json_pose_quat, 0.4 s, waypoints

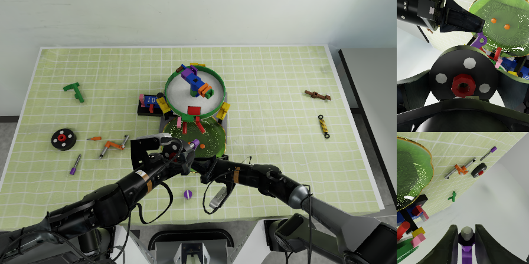R 200 -18 178, 36 84 -41, -61 54 58, 15. L 192 28 284, 60 -55 -58, 16 80 -58, 84. Camera -3 1 868, 41 -4 -91, -4 -100 3
{"right": {"position": [0.200, -0.018, 0.178], "rotation": [0.325, -0.200, 0.816, 0.434], "gripper": 0.015}, "left": {"position": [0.192, 0.028, 0.284], "rotation": [0.329, -0.025, 0.890, -0.316], "gripper": 0.084}}

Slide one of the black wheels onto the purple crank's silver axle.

{"right": {"rotation": [0.326, -0.200, 0.816, 0.433], "gripper": 0.000}, "left": {"position": [0.195, 0.025, 0.281], "rotation": [0.329, -0.025, 0.889, -0.317], "gripper": 0.043}}
